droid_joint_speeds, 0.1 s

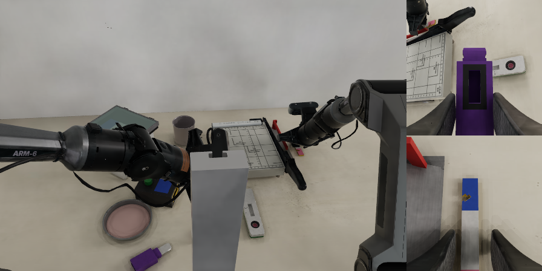R joints -6 123 -71 47 7 -51, 504 -339 -20, 58 0 -81, 0 -100 0, 30. L joints -63 85 -51 11 14 29, 207 -51 149, 39 -61 -69, -88 -1 -48, 31. Camera -227 20 603, 78 -7 -62, -9 -100 0

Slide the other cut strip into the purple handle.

[0.02, 0.00, 0.01, 0.00, -0.02, 0.01, 0.71, 0.00, 0.00, 0.00, 0.00, 0.00, 0.00, 1.00]
